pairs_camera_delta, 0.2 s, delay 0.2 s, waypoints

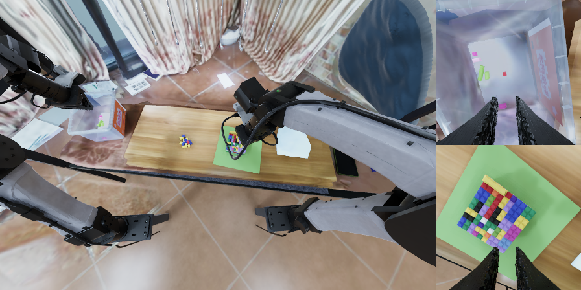R 106 -24 509, -8 25 96, 92 -36 17, 19. L -513 -150 532, 0 15 99, 100 1 0, 21. Camera 555, 2 -40 -92

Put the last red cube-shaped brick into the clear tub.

R: position x=-1 y=+0 z=+0 rotation rx=+0.3 ry=-0.1 rz=+0.1 grip=-1 | L: position x=+85 y=+20 z=-24 rotation rx=-3.9 ry=+12.2 rz=+29.1 grip=+7
